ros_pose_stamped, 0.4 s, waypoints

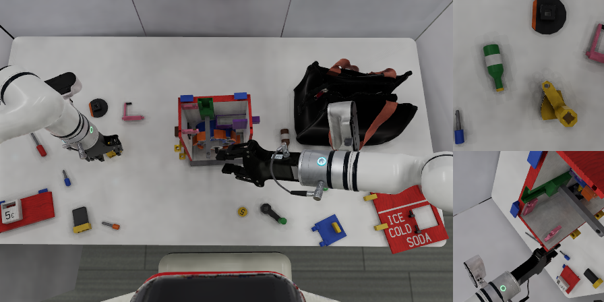R 278 -13 289, 18 87 -45, -55 -29 -78, 27. L 342 266 114, -1 -1 -100, 34 -94 1, 34. Camera 147 -11 866, 25 0 -97, -1 -100 0
right_pose: {position: {x: 0.2781, y: -0.0128, z: 0.2890}, orientation: {x: -0.801, y: 0.293, z: 0.078, w: 0.517}}
right_gripper: {position: 0.0268}
left_pose: {position: {x: 0.3419, y: 0.2656, z: 0.1135}, orientation: {x: 0.985, y: 0.171, z: -0.005, w: 0.004}}
left_gripper: {position: 0.0342}

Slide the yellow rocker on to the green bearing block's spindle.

right_pose: {position: {x: 0.2780, y: -0.0128, z: 0.2889}, orientation: {x: -0.801, y: 0.292, z: 0.079, w: 0.517}}
right_gripper: {position: 0.0272}
left_pose: {position: {x: 0.3776, y: 0.2822, z: 0.0638}, orientation: {x: 0.984, y: 0.178, z: -0.007, w: 0.007}}
left_gripper: {position: 0.0350}
